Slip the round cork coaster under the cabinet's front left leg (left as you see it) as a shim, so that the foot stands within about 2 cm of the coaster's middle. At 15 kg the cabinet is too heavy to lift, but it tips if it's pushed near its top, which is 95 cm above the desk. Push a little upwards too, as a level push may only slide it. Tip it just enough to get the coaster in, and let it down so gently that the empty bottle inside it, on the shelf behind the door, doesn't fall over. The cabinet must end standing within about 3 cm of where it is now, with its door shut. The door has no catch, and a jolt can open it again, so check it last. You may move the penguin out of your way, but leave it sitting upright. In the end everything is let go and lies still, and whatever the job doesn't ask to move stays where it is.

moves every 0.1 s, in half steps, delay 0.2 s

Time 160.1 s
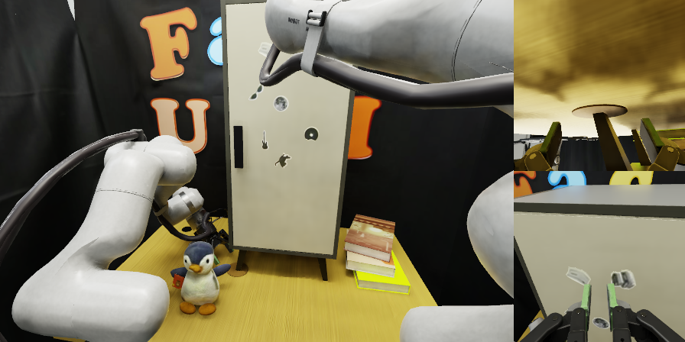C517 R518459438490518598599499510028e563517289 L466669483559572464552500585091e430545413

R510510475500500500540 L485484507
R510512477500500500538 L485482511
R510514469500500500528 L479476514
R510512471500500502518 L483482509
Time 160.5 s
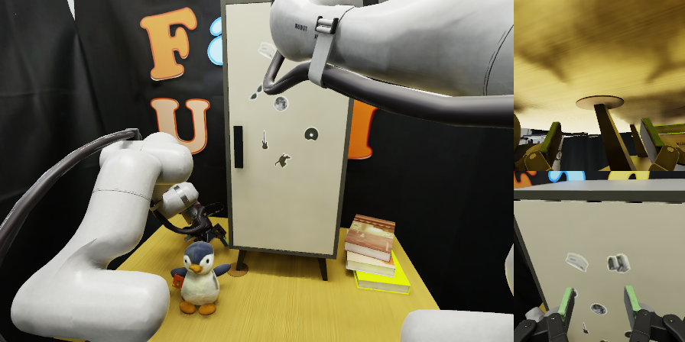C517 R520462431490518598599499510067e564520281 L462664486559572464552500585091e428545413

R509510481500500502509 L488490505
R507506489 L494494504
R505506490 L494492504
R507506489 L492492505
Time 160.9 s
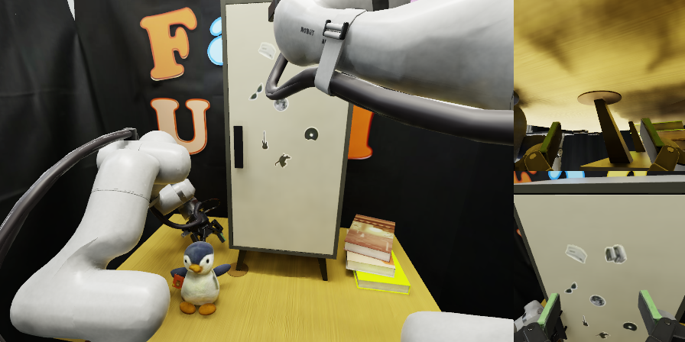C517 R521464426490518598599500510090e565522276 L458660488559572464552500585091e427544413

R507506485 L490490505
R505506484 L490490505
R505506488 L494492504
R504506494 L498496502
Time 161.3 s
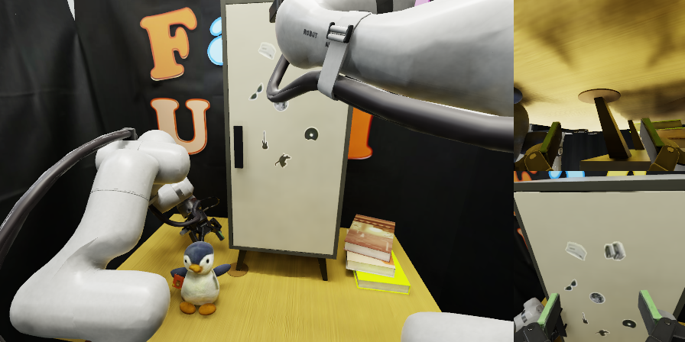C517 R522465425490518598599500510090e566523274 L457659489559572464552500585091e426544413

R504502498
R504502498
hold
hold
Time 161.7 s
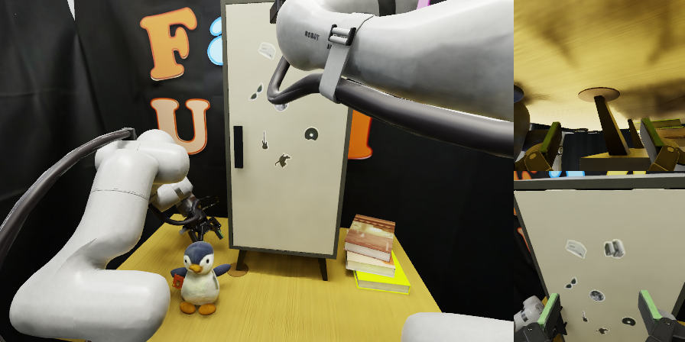C517 R522466424490518598599500510090e566524273 L456658489559572464552500585091e426544413

hold
hold
hold
hold
hold
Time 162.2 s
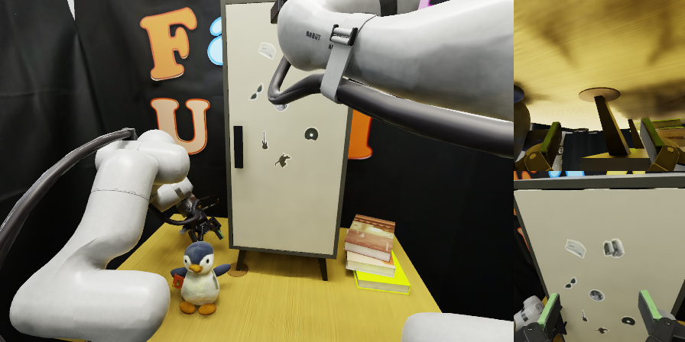C517 R523466423490518598599500510090e566524273 L456658489559572463552500585091e426545413

hold
hold
hold
hold
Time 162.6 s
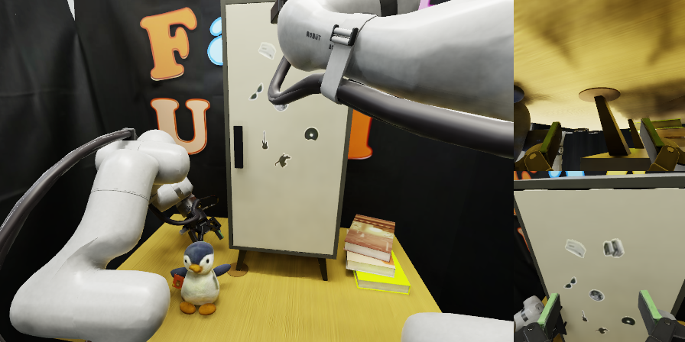C517 R523466423490518598599500510090e566524273 L456658489559572463552500585091e426545413

hold
hold
hold
hold
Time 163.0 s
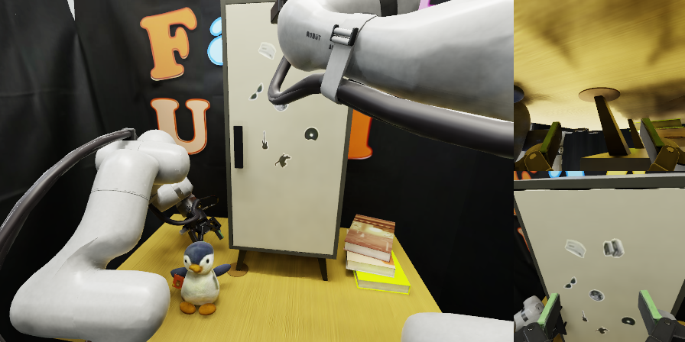C517 R523466423490518598599500510090e566524273 L456658489559572463552500585091e426545413

hold
hold
hold
hold
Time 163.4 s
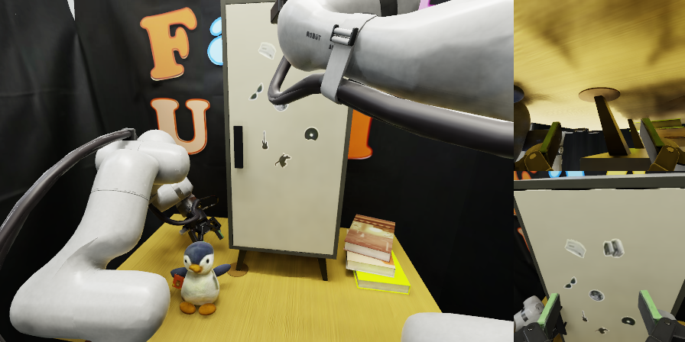C517 R523466423490518598599500510090e566524273 L456658489559572463552500585091e426545413

done
